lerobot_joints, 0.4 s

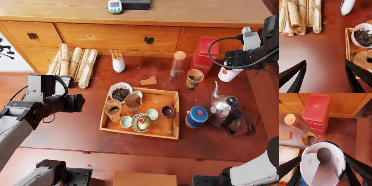R joints -8 97 100 -60 -7 -11, 424 -349 254, 55 5 -83, 9 -100 0, 81. L joints -2 58 45 -40 0 0, 279 302 156, 60 -2 -80, -3 -100 0, 88. Camera -17 -1 709, 53 4 -85, 5 -100 -1
{"right_j1.pos": -8.2, "right_j2.pos": 97.3, "right_j3.pos": 99.8, "right_j4.pos": -59.9, "right_j5.pos": -7.4, "right_j6.pos": -10.9, "right_grip.pos": 82, "left_j1.pos": -1.8, "left_j2.pos": 58.4, "left_j3.pos": 45.3, "left_j4.pos": -40.1, "left_j5.pos": 0.1, "left_j6.pos": -0.1, "left_grip.pos": 89}

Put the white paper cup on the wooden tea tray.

{"right_j1.pos": -0.1, "right_j2.pos": 85.3, "right_j3.pos": 89.7, "right_j4.pos": -59.4, "right_j5.pos": -9.8, "right_j6.pos": -13.2, "right_grip.pos": 78, "left_j1.pos": -1.8, "left_j2.pos": 58.4, "left_j3.pos": 45.3, "left_j4.pos": -40.1, "left_j5.pos": 0.1, "left_j6.pos": -0.1, "left_grip.pos": 90}
